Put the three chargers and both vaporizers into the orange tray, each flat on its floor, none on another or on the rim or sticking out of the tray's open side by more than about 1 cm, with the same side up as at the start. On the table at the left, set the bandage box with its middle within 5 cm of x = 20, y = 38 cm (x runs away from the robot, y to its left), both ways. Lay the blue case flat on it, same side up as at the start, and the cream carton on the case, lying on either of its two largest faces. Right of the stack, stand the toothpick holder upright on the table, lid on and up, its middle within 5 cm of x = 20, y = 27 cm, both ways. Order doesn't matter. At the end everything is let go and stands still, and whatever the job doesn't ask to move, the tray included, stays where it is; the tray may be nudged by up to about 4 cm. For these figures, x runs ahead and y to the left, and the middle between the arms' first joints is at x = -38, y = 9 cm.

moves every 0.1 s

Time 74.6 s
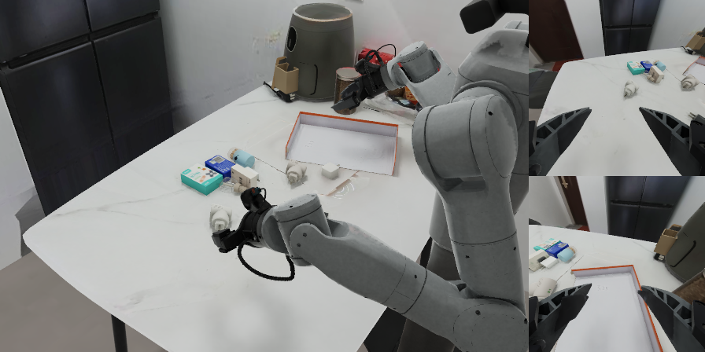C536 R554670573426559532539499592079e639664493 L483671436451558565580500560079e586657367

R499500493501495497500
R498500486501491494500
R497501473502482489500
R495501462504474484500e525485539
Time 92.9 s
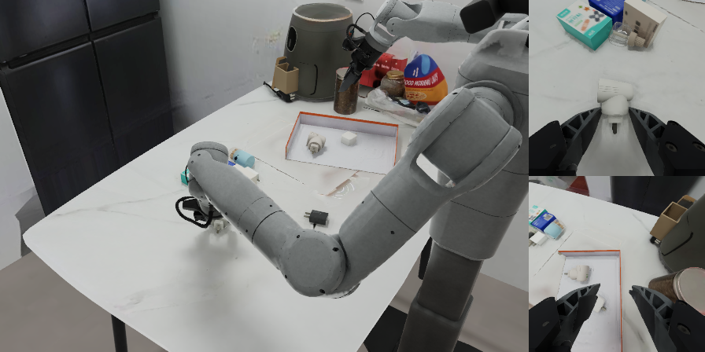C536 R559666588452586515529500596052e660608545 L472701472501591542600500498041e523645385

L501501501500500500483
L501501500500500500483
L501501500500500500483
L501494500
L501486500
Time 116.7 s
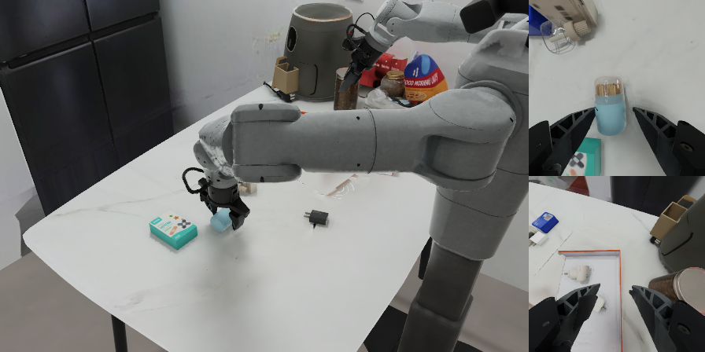C536 R559666588452586515529500596052e660608545 L475702473494599512577512437058e501595402

L498498501469496515500
L498498501472496513500e513501567
L497499501475496511500e519506563
L498501500483496508500
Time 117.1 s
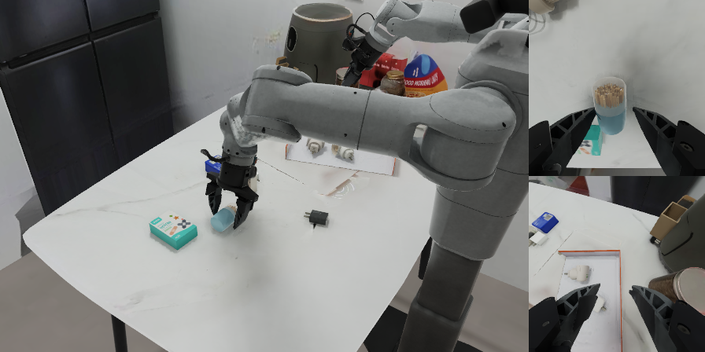C536 R559666588452586515529500596052e660608545 L475702473479594474579501439058e505594426

L498500500489498506500
L497500498495499503500
hold
hold
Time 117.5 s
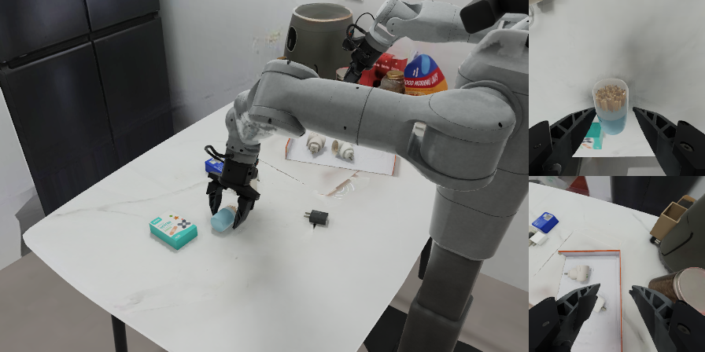C536 R559666588452586515529500596052e660608545 L474702473476591468580500440058e508595433

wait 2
L498499501500499500500
L497499502500498500500
L499500502500499500468
L501501501500500499468
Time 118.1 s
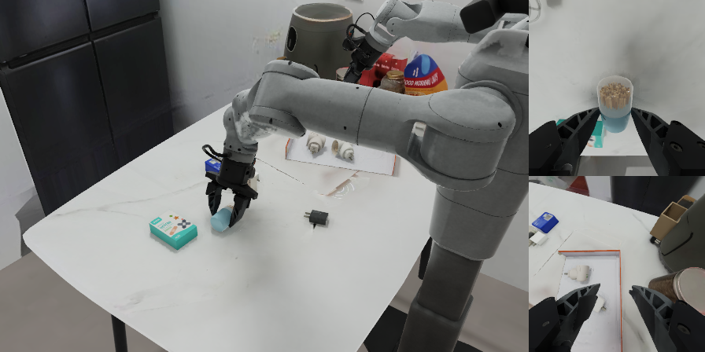C536 R559666588452586515529500596052e660608545 L473701473476591467581500441046e508596433

L502501501500500499480
L502501501500500500483
L502501501500500500483
L502501501500500499483
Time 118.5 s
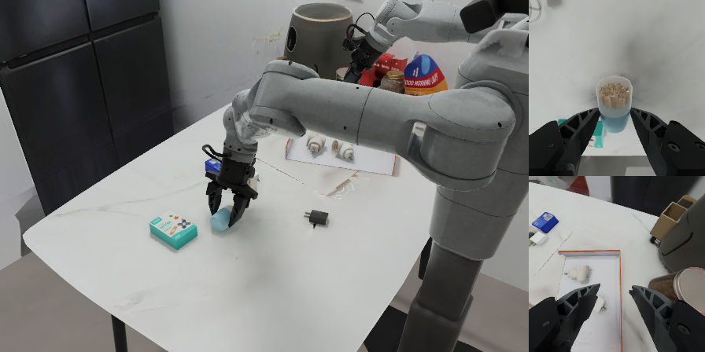C536 R559666588452586515529500596052e660608545 L473701473476591467581500441044e508595433

L502490501
L502480500
L498473501
L497473500
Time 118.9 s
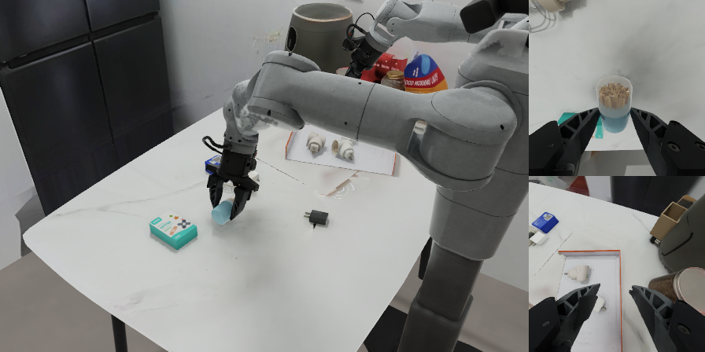C536 R559666588452586515529500596052e660608545 L474695473477591467581499441044e508591432

L498483500
L498493500
hold
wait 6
L499500502503498501490
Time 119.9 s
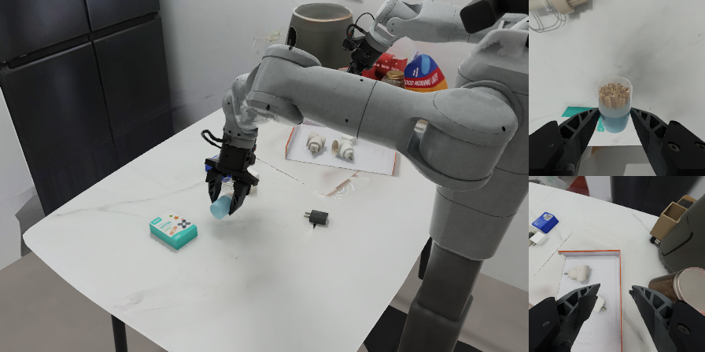C536 R559666588452586515529500596052e660608545 L473692473476592467581500442044e507589430

L499500503506496501490
L498500506513492500490
L497500509519489500490
L496501510525485501490
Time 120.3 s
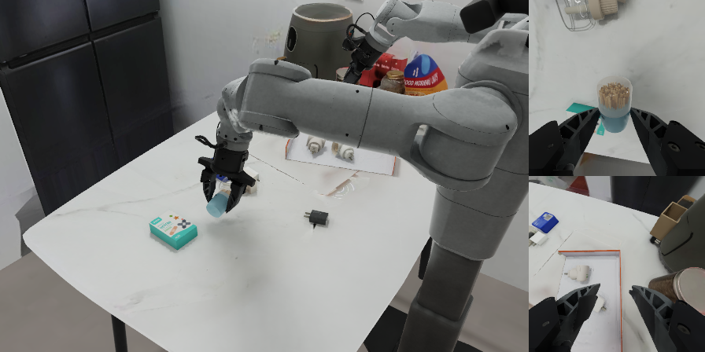C536 R559666588452586515529500596052e660608545 L471691476477596484588514455044e503591419

L498501513529483501490
L498501513530482500490e493528442
L499501514530482500490e500531447
L497500513529482501490
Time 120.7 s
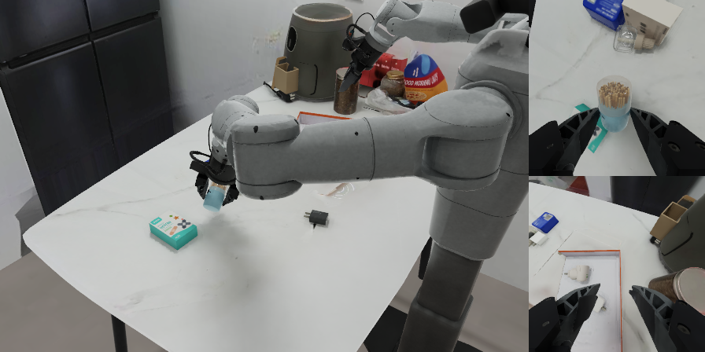C536 R559666588452586515529500596052e660608545 L468691480474595515595528485044e500600398

L498501512530482500490
L497501513530482500490
L496502511529482501490
L496501511529482501490e512520475
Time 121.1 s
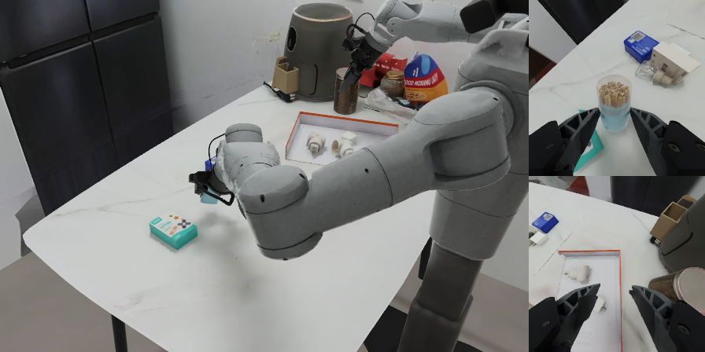C536 R559666588452586515529500596052e660608545 L465690487462578549592527527044e506614381

L496502509529482500490e512518481
L495502508528482501490
L495503507528481501490
L497506507526483500490
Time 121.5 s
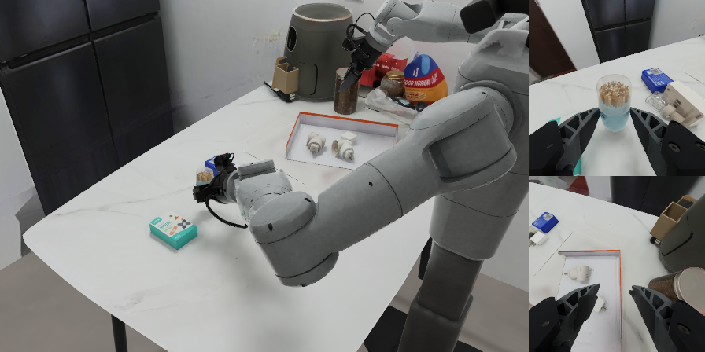C536 R559666588452586515529500596052e660608545 L461689491445552565580511559044e510622377

L497510507524485500490
L498520504514491500490
L500530500504496500490
L499522499
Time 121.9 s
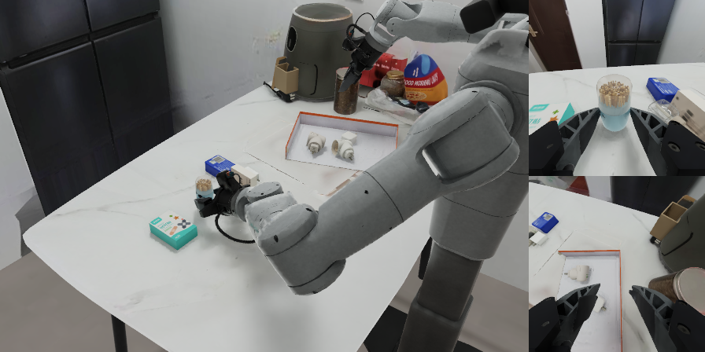C536 R559666588452586515529500596052e660608545 L461697492437541567573500569044e513630380

L501514499
L500505500500500500519
L501503500500500500519
L501501501500500500515
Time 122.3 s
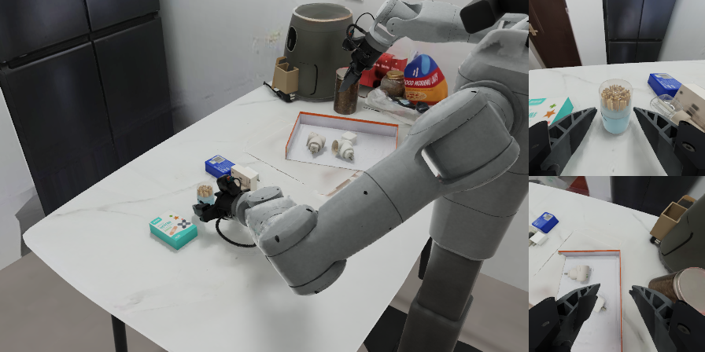C536 R559666588452586515529500596052e660608545 L461699492437541566573500569060e514632381

hold
hold
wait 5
L504497495
L509494490
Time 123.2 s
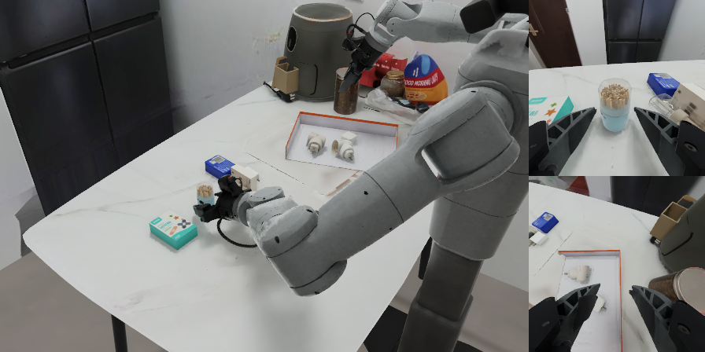C536 R559666588452586515529500596052e660608545 L462698491437541566572500569062e514631379

L520487479
L529481471
L528472485497501496500
L523464504494500493500
